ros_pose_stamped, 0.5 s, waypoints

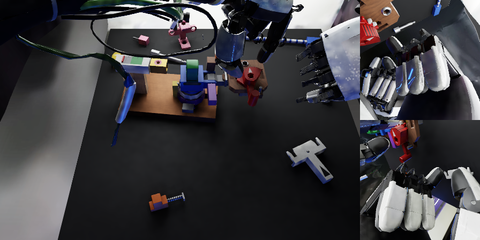R 422 -180 94, -16 3 -99, 12 -99 -5, 14, tips 40 92 66, 43 52 70, 23 74 4, 38 72 -9, 49 71 -26. L 488 -74 107, -53 -30 -79, 52 -85 -3, 38, tips 33 -104 75, 34 -40 77, 17 -76 7, 31 -76 -4, 42 -80 -24. Camera 138 46 463, 56 0 -83, -4 -100 -3
right_pose: {position: {x: 0.4223, y: -0.1802, z: 0.0943}, orientation: {x: -0.995, y: -0.063, z: 0.082, w: 0.019}}
right_gripper: {position: 0.0138}
right_thumb: {thumb_x: 0.0401, thumb_y: 0.0916, thumb_z: 0.0657}
right_index: {index_x: 0.0428, index_y: 0.0521, index_z: 0.0702}
right_middle: {middle_x: 0.0230, middle_y: 0.0743, middle_z: 0.0045}
right_ring: {ring_x: 0.0380, ring_y: 0.0718, ring_z: -0.0095}
right_little: {little_x: 0.0494, little_y: 0.0705, little_z: -0.0260}
left_pose: {position: {x: 0.4881, y: -0.0745, z: 0.1065}, orientation: {x: 0.909, y: 0.263, z: -0.314, w: 0.073}}
left_gripper: {position: 0.0380}
left_thumb: {thumb_x: 0.0332, thumb_y: -0.1044, thumb_z: 0.0754}
left_index: {index_x: 0.0341, index_y: -0.0399, index_z: 0.0772}
left_middle: {middle_x: 0.0172, middle_y: -0.0764, middle_z: 0.0074}
left_ring: {ring_x: 0.0310, ring_y: -0.0756, ring_z: -0.0038}
left_little: {little_x: 0.0423, little_y: -0.0795, little_z: -0.0242}

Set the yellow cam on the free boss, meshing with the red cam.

right_pose: {position: {x: 0.4231, y: -0.1808, z: 0.0941}, orientation: {x: -0.995, y: -0.061, z: 0.081, w: 0.019}}
right_gripper: {position: 0.0184}
right_thumb: {thumb_x: 0.0402, thumb_y: 0.0903, thumb_z: 0.0654}
right_index: {index_x: 0.0427, index_y: 0.0533, index_z: 0.0697}
left_pose: {position: {x: 0.4996, y: -0.0707, z: 0.1212}, orientation: {x: 0.910, y: 0.265, z: -0.310, w: 0.079}}
left_gripper: {position: 0.0445}
left_thumb: {thumb_x: 0.0332, thumb_y: -0.1042, thumb_z: 0.0754}
left_index: {index_x: 0.0341, index_y: -0.0407, index_z: 0.0769}
